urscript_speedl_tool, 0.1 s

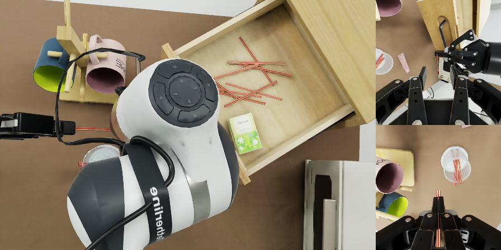R -58 686 57, -24 97 -1, 4 0 -100, 3. L -149 626 51, 82 58 1, 58 -82 1, 44. Camera 1010, 9 99 10, 100 -9 0

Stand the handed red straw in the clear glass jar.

speedl(in_tool([0.003, -0.004, -0.001, 0.00, 0.00, 0.00]), a=5) # right
rq_move(255) # right
speedl(in_tool([-0.001, 0.001, 0.028, 0.00, 0.00, 0.00]), a=5) # left
rq_move(126) # left
